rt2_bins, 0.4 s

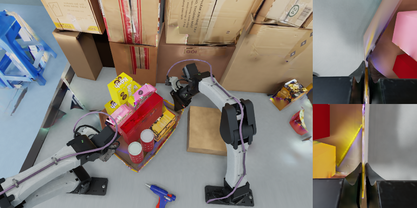R 381 -75 60, -2 55 -83, 83 -46 -32, 4. L 142 204 61, 40 5 -91, 76 -58 30, 3. Camera -98 15 901, 51 1 -86, 6 -100 3

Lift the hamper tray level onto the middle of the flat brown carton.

0 128 128 128 128 128 129 255 128 128 128 127 127 128 255
